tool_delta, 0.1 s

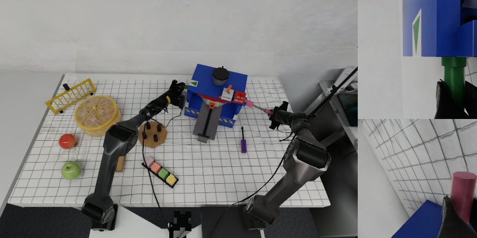R 492 794 563, 0 72 69, -38 64 -67, 20. L 36 758 705, 60 17 78, -6 98 -16, 20. Camera 910, 2 84 55, 100 -2 0

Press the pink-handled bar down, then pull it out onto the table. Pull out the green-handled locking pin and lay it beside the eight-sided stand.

R495506503498498504480 L500500500500500500480
